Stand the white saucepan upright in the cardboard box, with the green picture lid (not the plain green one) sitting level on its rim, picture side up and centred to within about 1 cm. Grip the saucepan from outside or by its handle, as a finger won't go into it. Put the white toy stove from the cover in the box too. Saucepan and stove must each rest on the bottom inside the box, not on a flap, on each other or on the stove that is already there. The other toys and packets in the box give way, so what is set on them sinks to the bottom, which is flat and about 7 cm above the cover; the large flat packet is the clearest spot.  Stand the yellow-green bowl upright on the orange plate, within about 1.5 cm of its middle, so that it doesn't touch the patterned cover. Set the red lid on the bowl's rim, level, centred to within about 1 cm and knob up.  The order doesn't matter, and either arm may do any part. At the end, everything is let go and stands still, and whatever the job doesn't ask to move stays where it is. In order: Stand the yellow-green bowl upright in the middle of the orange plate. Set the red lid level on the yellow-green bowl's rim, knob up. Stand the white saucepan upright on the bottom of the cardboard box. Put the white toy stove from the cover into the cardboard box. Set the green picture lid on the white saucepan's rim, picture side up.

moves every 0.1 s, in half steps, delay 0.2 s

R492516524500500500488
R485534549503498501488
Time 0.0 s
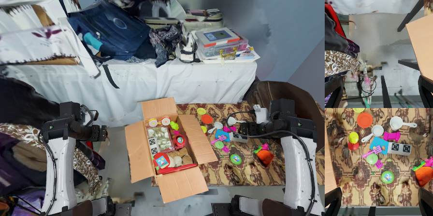C550 R602647337502588548600498499098 L422650337500589545600500500098

R483540557503498501493
R481542568
R481538576508500502500
R478540582510500501500
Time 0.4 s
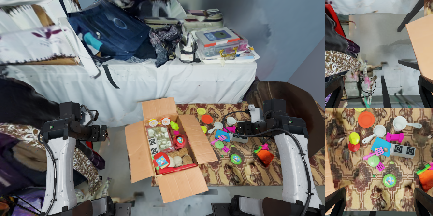C550 R600652341501588547600498501087 L422650337500589545600500500098

R483530564508502502500
R484528566510502501500
R482530570510502501500
R478540578510500501500
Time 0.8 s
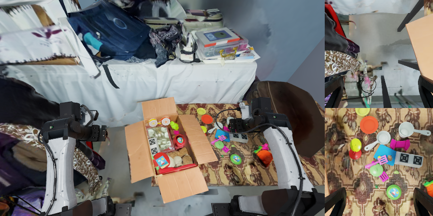C550 R597660352500588548600499502087 L422650337500589545600500500098

R480532564506500501500
R482532563507500500500
R480530567510500501500
R475538577510500501500
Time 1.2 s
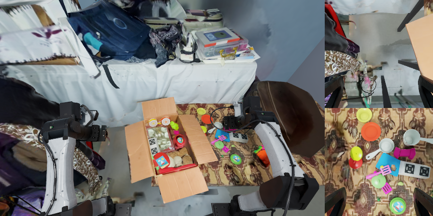C550 R594667362500587550600499503087 L422650337500589545600500500098

R479534562506500501500
R480536564506500501500
R480534567508500502500
R475538577510500501500
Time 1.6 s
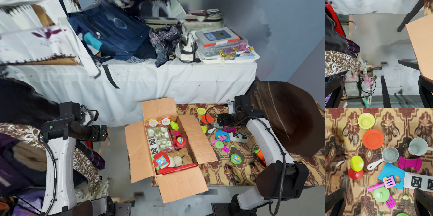C550 R591673371499586552600499504087 L422650337500589545600500500098

R478528563508500502500
R477526566508500502500
R477520573511500502500
R473524586513500501500
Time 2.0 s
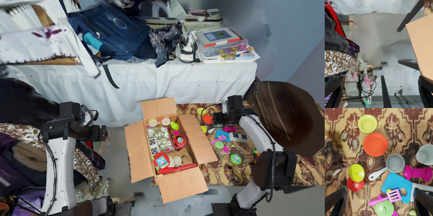C550 R589681380498586552600499504087 L422650337500589545600500500098

R476518569510500501500
R476520569510500501500
R477518573513500501500
R473524586513498501500
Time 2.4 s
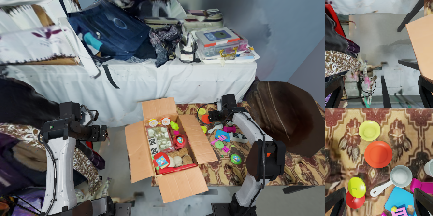C550 R586688389498585553600500505087 L422650337500589545600500500098

R475522567510498501500
R477524566510500501500
R476524569511500502500
R475528582511500502500
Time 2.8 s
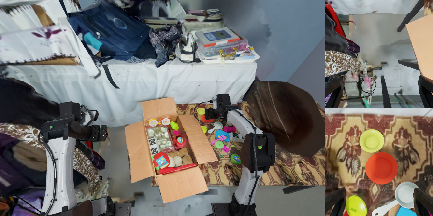C550 R583694398497584555600500506087 L422650337500589545600500500098

R477526566508498502500
R481526554506500501500
R484520544506500501500
R485516546507500500500
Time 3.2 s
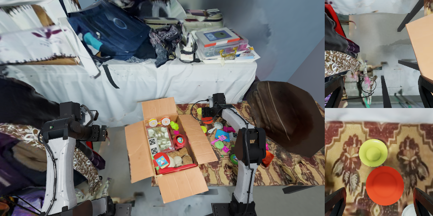C550 R581700407496582557600500507087 L422650337500589545600500500098

R486518541
R486518533
R487512528
R488508525
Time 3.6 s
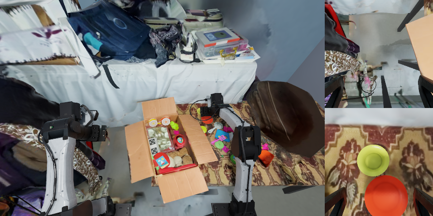C550 R580705413496582558600500507087 L422650337500589545600500500098

R488506525
R489508527
R488510525
R487508521
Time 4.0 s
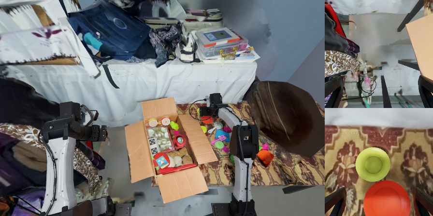C550 R580707415496581558600500507087 L422650337500589545600500500098

R488504515
R489500512
R489498512
R489498512
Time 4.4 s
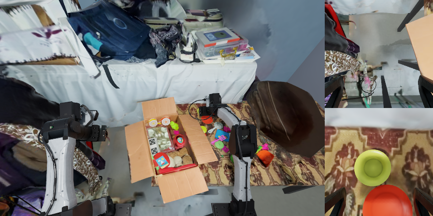C550 R580708416496581558600500507087 L422650337500589545600500500098

R489498512
R489498512
R489500512
R491500508
R495502503
hold
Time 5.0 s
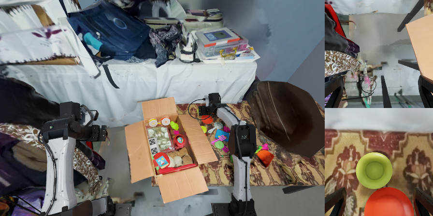C550 R579708418496581559600500507087 L422650337500589545600500500098

hold
R496514515
R491528526
R488538532
R488540525
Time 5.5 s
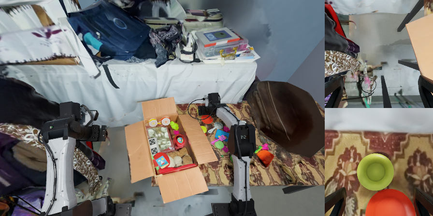C550 R578708419496580559600500507087 L422650337500589545600500500098

R490530521
R493512514
R495506513
R495508511
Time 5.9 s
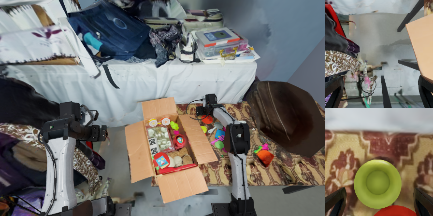C550 R577715423496581559600500507087 L422650337500589545600500500098

R493514512
R494520509
R494520509
R494518509
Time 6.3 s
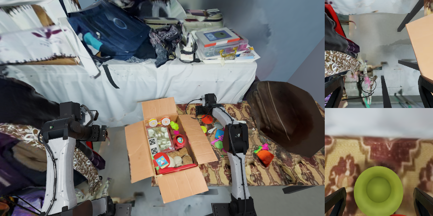C550 R576716425496580560600500507087 L422650337500589545600500500098

R496512505
R497508499
R497506495
R497506495
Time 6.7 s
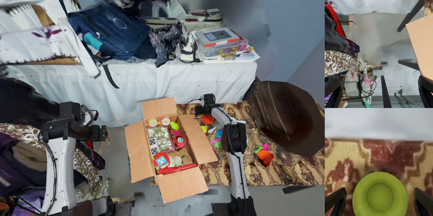C550 R576718427496580560600500507087 L422650337500589545600500500098

R497506495
R498506494
R499506496
R499506496
R499506496
R499506496
R499506496
R499506496
R499506496
R499506496
R499506496
R501504497
R499504498
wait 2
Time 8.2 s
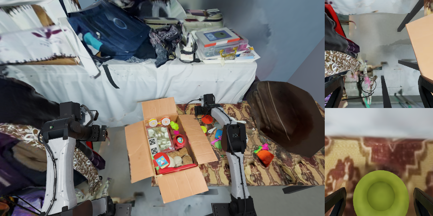C550 R575718427496580559600500507087 L422650337500589545600500500098

hold
hold
hold
R501498502501500502473
R500498500501500502473
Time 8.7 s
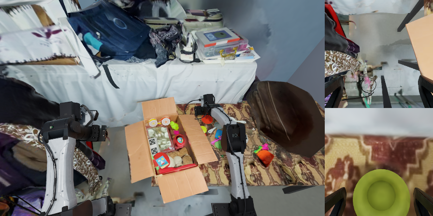C550 R575719426496581559600500507087 L422650337500589545600500500098

R500500500500500500486
R500500500500500500495
R500500500500500500495
R500500500500500500495
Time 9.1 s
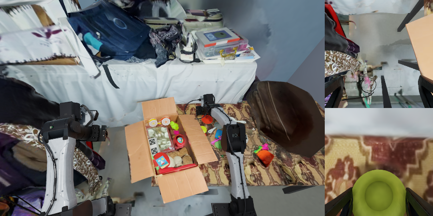C550 R575718426496581559600500507066 L422650337500589545600500500098

R501464504506500501504
R500426507511500502500
R506396494514500503500
R509368482518500502500
R519372453514500503500
R529390435511500502500
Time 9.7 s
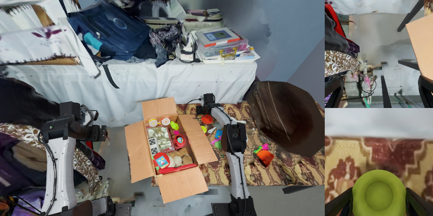C550 R575716426496581559600500507066 L422650337500589545600500500098

R528422445508500502500
R531448443506498501500
R540460437
R536462439504498499500
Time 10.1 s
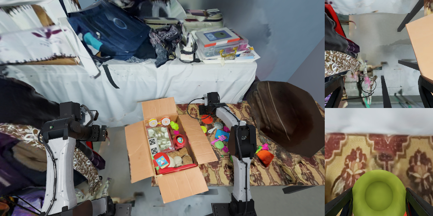C550 R577705416497580560600500506066 L422650337500589545600500500098

R532450444507498500500
R528446455510496501500
R526456449508496502500
R523462465508496502500
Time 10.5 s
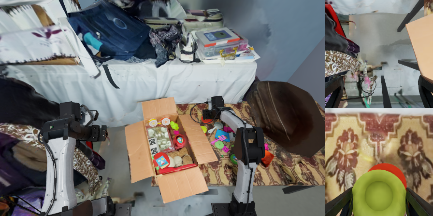C550 R582705405498583556600499505066 L422650337500589545600500500098

R517476489508496502500
R509486506511494502500
R506496508511494502500
R506504506508496502500
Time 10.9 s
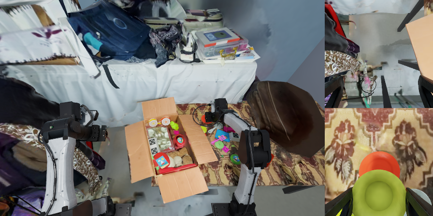C550 R584704400498583556600499504066 L422650337500589545600500500098

R508508504506496501500
R509512506
R509518503
R509524503
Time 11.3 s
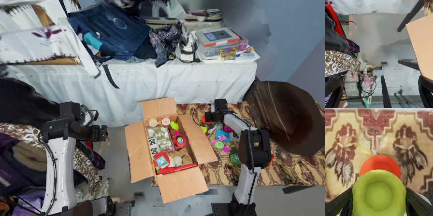C550 R584704402497581559600499505066 L422650337500589545600500500098

R510522501
R509516499
R508510497
R508506497
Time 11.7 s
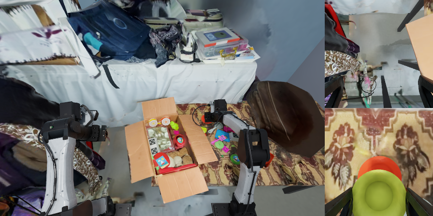C550 R584707403498581559600499505066 L422650337500589545600500500098

R509506496
R508506494
R508506494
R508508494
R508508494
R508508494
R508508494
R508506494
R507504496
